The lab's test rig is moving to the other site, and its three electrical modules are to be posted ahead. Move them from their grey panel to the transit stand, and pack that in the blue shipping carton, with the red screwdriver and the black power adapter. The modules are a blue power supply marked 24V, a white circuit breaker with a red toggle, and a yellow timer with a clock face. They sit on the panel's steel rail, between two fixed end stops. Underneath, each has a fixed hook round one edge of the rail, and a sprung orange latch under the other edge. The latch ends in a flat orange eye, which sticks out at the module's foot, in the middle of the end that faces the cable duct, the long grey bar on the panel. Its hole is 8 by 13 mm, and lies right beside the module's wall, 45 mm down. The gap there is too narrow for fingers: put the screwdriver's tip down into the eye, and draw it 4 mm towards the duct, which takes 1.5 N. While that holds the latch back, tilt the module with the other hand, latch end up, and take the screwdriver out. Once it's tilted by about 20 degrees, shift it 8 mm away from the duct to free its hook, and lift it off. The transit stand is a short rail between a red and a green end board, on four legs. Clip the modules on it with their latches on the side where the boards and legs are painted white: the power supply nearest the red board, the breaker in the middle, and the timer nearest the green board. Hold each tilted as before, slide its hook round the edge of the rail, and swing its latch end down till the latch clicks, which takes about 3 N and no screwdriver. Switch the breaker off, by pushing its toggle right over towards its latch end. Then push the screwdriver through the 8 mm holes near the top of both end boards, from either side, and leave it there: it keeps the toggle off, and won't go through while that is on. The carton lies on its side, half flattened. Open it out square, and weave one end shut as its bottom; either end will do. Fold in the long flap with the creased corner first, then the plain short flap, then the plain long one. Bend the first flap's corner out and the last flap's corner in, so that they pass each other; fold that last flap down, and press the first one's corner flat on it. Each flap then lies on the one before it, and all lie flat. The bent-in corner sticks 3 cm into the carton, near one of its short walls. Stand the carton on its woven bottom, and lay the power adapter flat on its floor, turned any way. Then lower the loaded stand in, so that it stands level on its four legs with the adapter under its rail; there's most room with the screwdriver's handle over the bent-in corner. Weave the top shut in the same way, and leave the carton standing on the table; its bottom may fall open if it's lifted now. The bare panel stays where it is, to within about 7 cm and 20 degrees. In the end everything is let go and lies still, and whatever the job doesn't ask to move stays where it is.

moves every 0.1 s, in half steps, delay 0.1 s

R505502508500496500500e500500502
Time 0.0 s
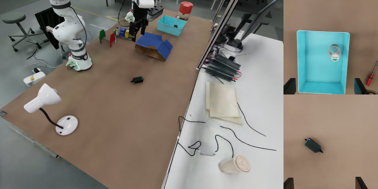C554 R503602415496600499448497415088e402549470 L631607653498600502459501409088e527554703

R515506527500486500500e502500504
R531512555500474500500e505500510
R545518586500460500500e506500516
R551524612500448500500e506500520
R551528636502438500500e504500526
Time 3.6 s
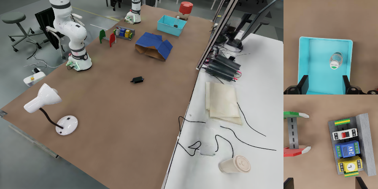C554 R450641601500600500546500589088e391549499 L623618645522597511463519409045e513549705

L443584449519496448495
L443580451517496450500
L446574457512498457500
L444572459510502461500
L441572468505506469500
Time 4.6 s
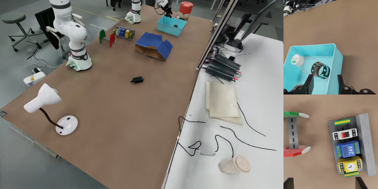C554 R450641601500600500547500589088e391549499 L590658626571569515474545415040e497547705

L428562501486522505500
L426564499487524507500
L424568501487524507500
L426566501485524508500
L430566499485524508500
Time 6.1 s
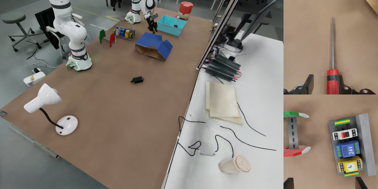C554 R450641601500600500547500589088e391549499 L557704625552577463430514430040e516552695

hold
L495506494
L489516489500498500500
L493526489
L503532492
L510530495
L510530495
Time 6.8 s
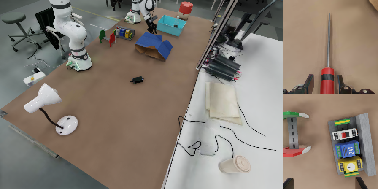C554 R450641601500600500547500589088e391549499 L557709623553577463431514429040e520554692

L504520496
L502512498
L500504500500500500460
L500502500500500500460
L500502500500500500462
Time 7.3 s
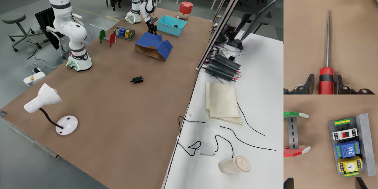C554 R450641601500600500547500589088e391549499 L558712623553577463431514429027e524556690

L500502500500500500473
L500502500500500500477
L500502500500500500477
L500490500500500500477
L500478500
L500440500
L498414502
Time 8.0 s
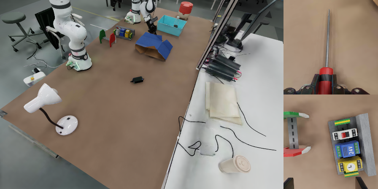C554 R450641601500600500547500589088e391549499 L558709622553577463431514429023e521555692

L498400502
L498408504
L498440504
L500462504
L498488504
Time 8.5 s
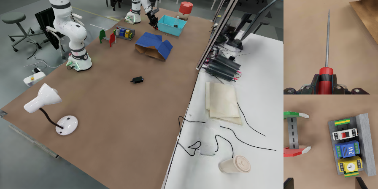C554 R450641601500600500547500589088e391549499 L558688622553576463430514429023e501548703

L500496502
hold
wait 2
L498490498506492501490
L493480495512486503490
L493466493518482500490
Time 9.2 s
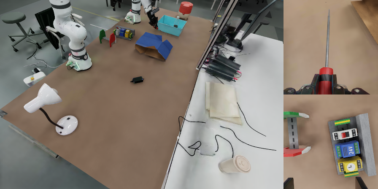C554 R450641601500600500547500589088e391549499 L557686622553579469434516427023e497547705

L491466495520480500490
L485458491526472501490
L481446486533466505490
L474430482539458508490
L466422481545454512490
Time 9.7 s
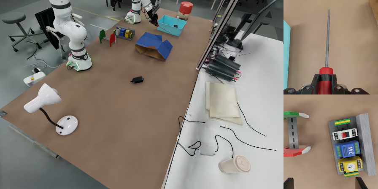C554 R450641601500600500547500589088e391549499 L557677620557582494450529418022e491547706

L456432478542460522490
L460444480533464527490
L459458488522472540490
L449462493517480549490
L443466495510482557490
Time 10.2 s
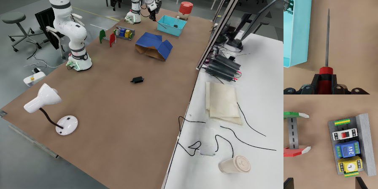C554 R450641601500600500547500589088e391549499 L544661616525590536465543417022e502549697

L441470498508482562490
R506508503500498500473 L439474496506484564490
R513516505500498500473 L440472498506484564490
R531540513502494500476 L439470496506484564490
R544554520502490500486 L439468496506482564490
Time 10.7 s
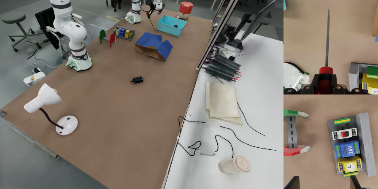C554 R452644602500600499545501589070e393550501 L529655616472587541458528413022e512552692

R561576526502488500500 L441474496506484562490
R567584530500488500500 L441478496506484560490
R569588531500488500500 L440496498505484556490
R567586532502486500500 L440508498505486552490
R551584525502490500500 L440530502504488546490
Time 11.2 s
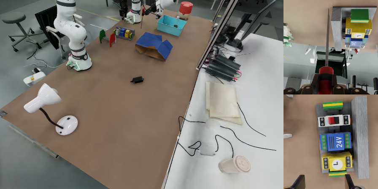C554 R468665609500600500535500594061e402558514 L513650616425554537461510408022e526558686

R536586515502494500500 L440540502504488542490
R515582509 L454536500501490530490
R505578506 L470526499500494520490
R500554502 L490506499501498506490
R500532502
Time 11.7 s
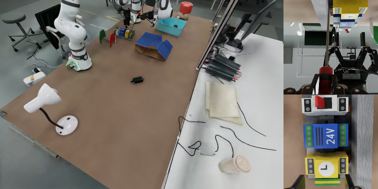C554 R474688611500600500531500595061e410566524 L501658616410529532467501406022e535565682

R498508500
hold
hold
hold
R500514500 L490512501
R500528500 L482526500498502498490
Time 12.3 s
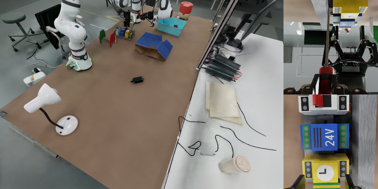C554 R474689611500600500531500595061e411567525 L501658616410529532467501406022e535566682

R500538500 L476542500
R500536502 L478546500
R500528502 L484544504
R500526502 L488540503
R500516502500500500460 L490530501
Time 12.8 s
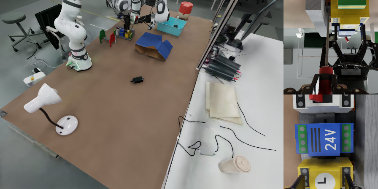C554 R474698611500600500531500595061e412570527 L495669617410530532467501406022e536568679

R500506502500500500460 L492524501
R502498502500500500460 L494520503
R500498500500500500460 L494520503
R500500500500500500460 L499514506
R500500500500500500460 L503508510
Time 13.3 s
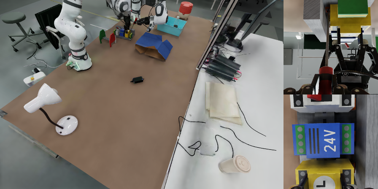C554 R474699611500600500531500595045e413571528 L493673617410530532467501406022e537569678

R500500500500500500460 L507502511
L505500514
L503500510
L503500506
hold
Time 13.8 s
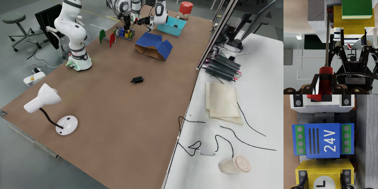C554 R474699611500600500531500595045e412570527 L494673619410530532467501406022e537568679

hold
R500498498506500499490 L502494502
R499498494514500497490 L502488502
R497498492520500494490 L502484502
R497498492521500492490 L500484500
R495498492520500494490 L504474498
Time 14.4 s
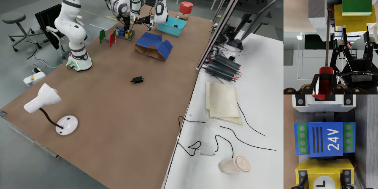C554 R474699610504599512531488594045e412567524 L494671619410530532466500406022e536567680

R495498492520500494490 L508462495
R495498492522500494490 L515448492
R495498492522500494490 L517446490
R495498494520500494490 L522448496
R496498496518498494490 L527448507
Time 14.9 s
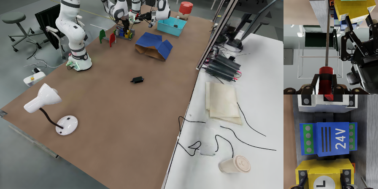C554 R473698608509595529530470590045e412563518 L498659618410530532466501406022e533564683

R495500492510498497490 L524462520
R495500486 L520474524
R495486488 L508494515
R495472490 L502500504
R495448492
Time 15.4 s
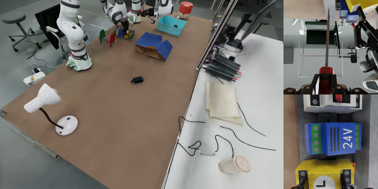C554 R472696605510594533529465589045e411561514 L502653622410530532467501406022e531561686

R495438492
R497416492
R497404490
R485408485
R472424481500504500490
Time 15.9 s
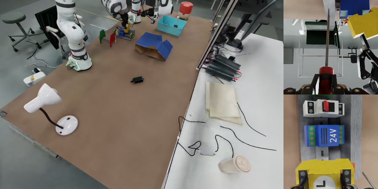C554 R471677604510594533529465589045e402554506 L502653622410530532467501406022e531561686

R451454473
R439468468500504498490
R422486461500506500490
R414494460500508498490
R407502457500508498490
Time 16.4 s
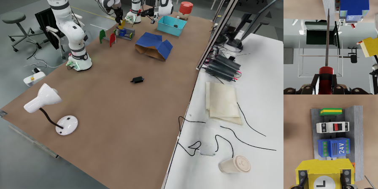C554 R456668596511594533532465588045e388548493 L502653622410530532467501406022e531561686

R407502457500508498490
R409500457502508500490
R412500458502508500490
R408500459502506500490
R406500459502506500490
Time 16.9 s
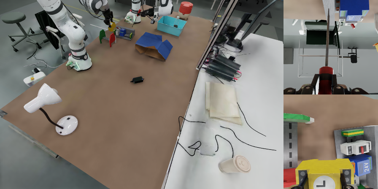C554 R429669584514594532538466586045e371547477 L502653622410530532467501406022e531561686

R412498460502508500490
R420500462500508500490
R443498475
R462498486
R488498497
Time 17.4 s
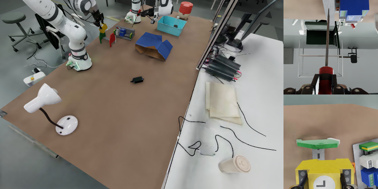C554 R412669575516594531542465584045e360550463 L502653622410530532467501406022e531561686

R494498501
R498496502
R500496502
R500496502
hold
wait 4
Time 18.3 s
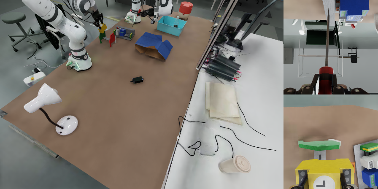C554 R411669575515594531542465584045e360550464 L502653622410530532467501406022e531561686

hold
R498516502
R498532502
R496552504
R495560507
R495562507
R495560507
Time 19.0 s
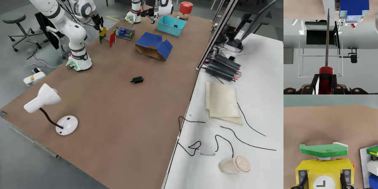C554 R410681576515594531542466584045e365548474 L502653622410530532467501406022e531561686

R497552506
R496546504
R498534504
R498526502
R498514504
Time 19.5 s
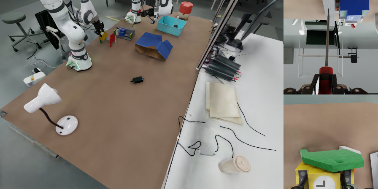C554 R409691576515594531542466584045e372547487 L502653622410530532467501406022e531561686

R500510504
R503504510
R503502514
R506500518
R506500516
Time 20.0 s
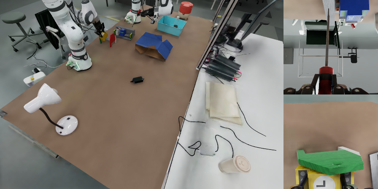C554 R410692579515594531542465584045e374547491 L502653622410530532467501406022e531561686

R503500512494500505490
R501500510489500507490
R501502512481500510490
R503504512479500512490
R505504512479500512490
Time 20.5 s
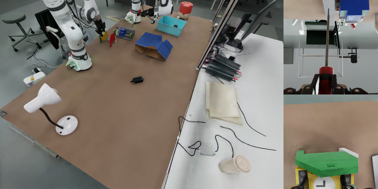C554 R411693580510597522544476587045e376547493 L502653622410530532467501406022e531561686

R505504512481500510490
R505504510483500508490
R503506508483500508490
R503506508485500508490
R503506508485500508490
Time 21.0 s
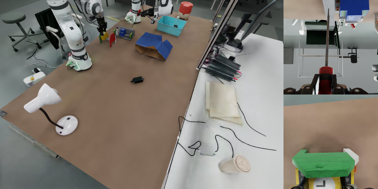C554 R412693583502600505545495589045e382548497 L502653622410530532467501406022e531561686

R501506506492500505490
R500504502
R498504500
R498504500
R498504500
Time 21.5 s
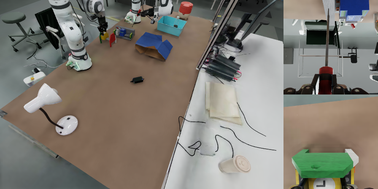C554 R413693583499600500545500589045e386549499 L502653622410530532467501406022e531561686

R498504500
R498504500
R498504500
R500504500500500500514
R500502500500500500514
R500502500500500500514
R500500500500500500507
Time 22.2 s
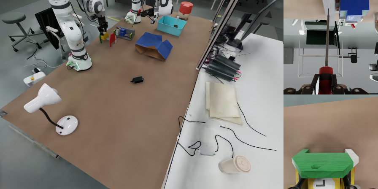C554 R412693583499600500545500589055e386549499 L502653622410530532467501406022e531561686

hold
hold
R500498500 L488502501
L478504500
R500484500 L449508497
R500472498 L431510495
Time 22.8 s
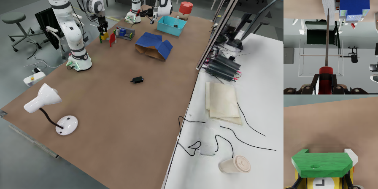C554 R413693583499600500546500589059e383548497 L498654621410530533466501406022e530561685

R500438498 L425520497
R498418498 L436528500
R517420514500498500500 L460536502
R539440528498496502500 L476538504
R577476551498492502500 L486534501
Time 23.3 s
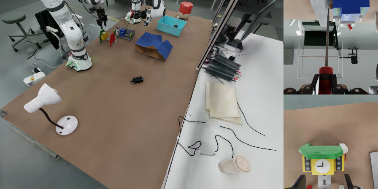C554 R415676585500600501545499590059e376547492 L484661621410530532466501406022e527560684

R603492566498490500500 L488532501
R608502576498490500500 L488528501
R606498576498490500500 L486528503
R606492576498490498500 L492516503
R604494574498490498500 L498506500
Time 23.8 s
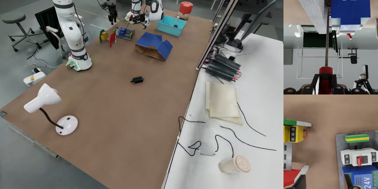C554 R441673603500600501536499593059e398552504 L481668622410530532466501406022e529562681

R589512564498492500500
R573528553498494500500
R539558528
R515576513
R502566502
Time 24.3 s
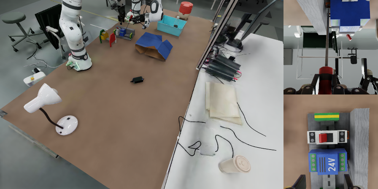C554 R459684616499600500531501595059e416564515 L481668621410530532467501406022e529563681

R504542502
R502514500
R500506500
hold
hold
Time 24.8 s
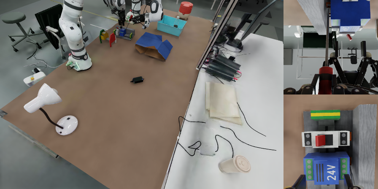C554 R459689616499600500531500595059e418566518 L481668622410530532466501406022e529563681

hold
hold
hold
Re475494514
Re449490529
